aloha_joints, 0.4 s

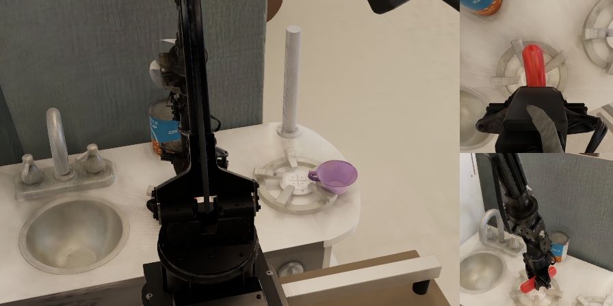R joints -7 34 32 -1 21 20, 289 -39 69, 6 -3 -100, -44 -90 0, 24. Camera -502 96 769, 75 -18 -63, -23 -97 0
[-0.119, 0.591, 0.567, -0.014, 0.359, 0.352, 0.43]

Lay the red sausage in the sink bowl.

[-0.123, 0.560, 0.567, -0.011, 0.377, 0.331, 0.29]
